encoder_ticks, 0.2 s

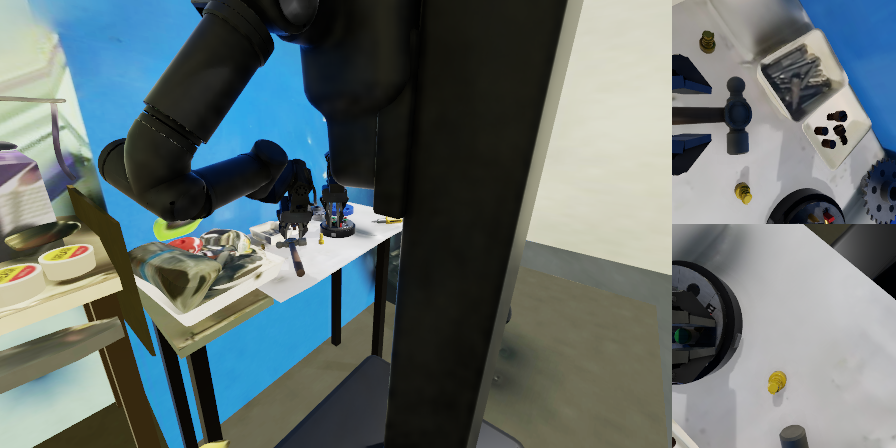R joints 108 -127 -54 -133 22 45 52, 229 -173 49, 0 0 -100, 71 71 0, 19. L joints -15 40 -68 -129 74 47 66, 220 15 69, 44 -24 -86, -57 -82 -6, 35. Camera -402 537 393, 62 -70 -35, -75 -66 0
3273,603,1429,536,2297,2559,2642,19,1873,2501,1272,579,2890,2583,2797,35

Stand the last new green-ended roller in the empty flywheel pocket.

3272,605,1430,535,2298,2559,2642,17,1873,2501,1272,579,2890,2583,2797,36
